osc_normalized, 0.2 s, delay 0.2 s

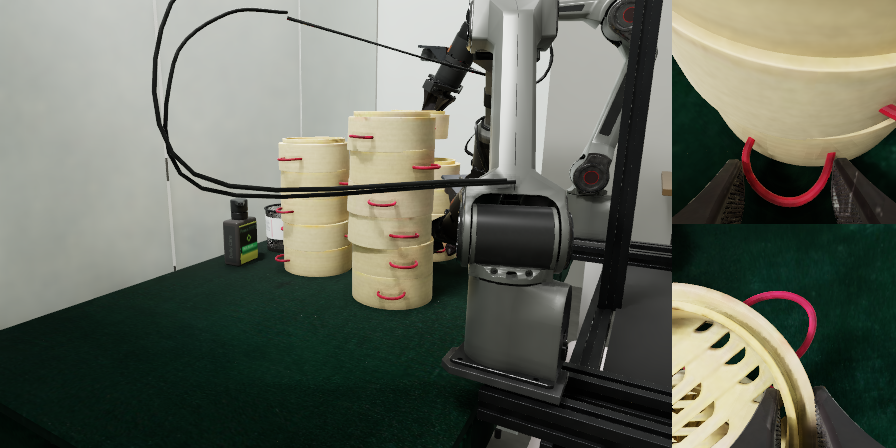R 327 -269 283, 49 -2 -87, -4 -100 0, 15. L 226 -108 32, 57 -46 -69, -64 -77 -2, 41. Camera -106 773 289, 53 -82 -22, -84 -54 0

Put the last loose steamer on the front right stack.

[-0.068, 0.055, 0.004, -0.034, -0.021, 0.100, 1.00, 0.000, 0.000, 0.000, 0.000, 0.000, 0.000, 1.00]
